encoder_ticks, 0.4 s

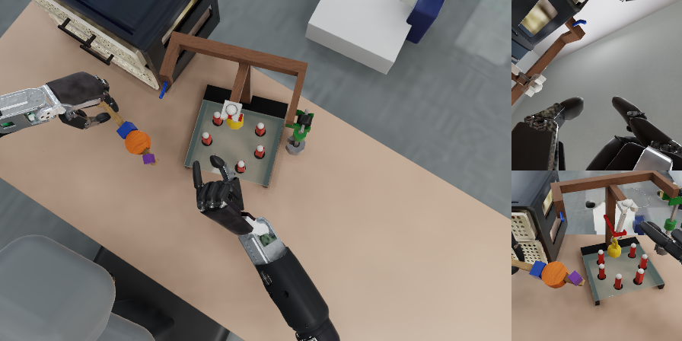R joints -51 -55 41 -108 82 16 -37, 385 -77 273, 67 69 28, -68 44 58, 30, tips 23 22 160, 9 62 150, -2 34 79, -16 33 80, -26 24 71. L joints -67 65 -50 -98 -3 17 -26, 421 162 175, 26 -30 -92, 81 -45 38, 13, tips -23 31 158, -10 53 146, 2 34 81, 17 32 80, 27 23 72. Camera 226 -231 1097, 21 8 -97, 39 -92 1
1473,1419,2516,818,2983,2236,1627,30,23,22,160,9,62,150,-2,34,79,-16,33,80,-26,24,71,1282,2789,1480,931,2008,2246,1749,13,-23,31,158,-10,53,146,2,34,81,17,32,80,27,23,72

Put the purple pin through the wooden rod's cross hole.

1651,1386,2361,792,2753,2144,1534,37,23,23,160,9,61,150,-2,34,79,-16,33,80,-26,24,71,1229,2782,1414,889,1835,2204,1789,0,-23,31,158,-10,52,146,2,34,81,17,32,80,27,23,72
